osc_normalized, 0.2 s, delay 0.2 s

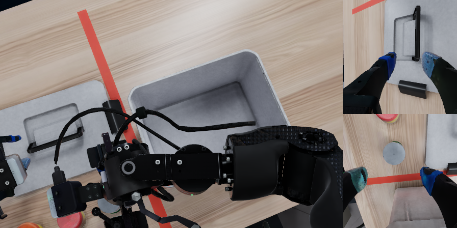R 223 63 108, 3 25 -97, 100 -10 1, 69. L 355 181 96, 35 -64 -69, -88 3 -48, 35. Camera 134 -7 817, 25 -10 -96, -37 -93 0

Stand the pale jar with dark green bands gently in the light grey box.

[-0.004, 0.017, -0.069, -0.002, 0.000, 0.002, -0.55, 0.000, -0.002, -0.002, 0.000, 0.000, 0.000, 0.21]
